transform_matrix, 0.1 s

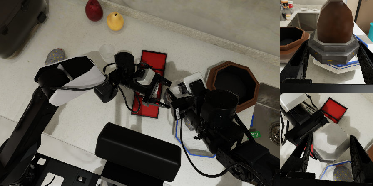R 345 -55 256, 63 51 -59, 63 -78 0, 51. L 346 -50 168, -10 -99 7, -99 10 2, 64. Camera 156 0 781, 27 8 -96, 32 -95 1
right matrix: 0.453 0.630 0.630 0.345 0.372 -0.776 0.509 -0.055 0.810 0.004 -0.586 0.256; gripper: 0.051
left matrix: 0.024 -0.994 -0.102 0.346 0.071 0.103 -0.992 -0.050 0.997 0.017 0.073 0.168; gripper: 0.064

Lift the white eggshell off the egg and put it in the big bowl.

right matrix: 0.453 0.626 0.635 0.345 0.361 -0.780 0.511 -0.054 0.815 -0.002 -0.579 0.258; gripper: 0.041
left matrix: 0.025 -0.994 -0.102 0.346 0.071 0.104 -0.992 -0.050 0.997 0.017 0.073 0.169; gripper: 0.050
